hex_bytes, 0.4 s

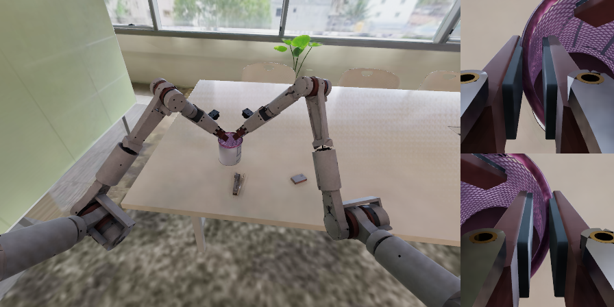R 28 424 613, -46 76 45, 69 -1 72, 8. L -26 430 614, 45 77 46, 70 1 -71, 9. Base. Head 0 40. Camera 569, 0 64 77, 100 0 0

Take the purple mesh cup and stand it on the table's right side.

7FC7FD80380180482EFFF7FE8087FB7F68047C35DC800800800800800
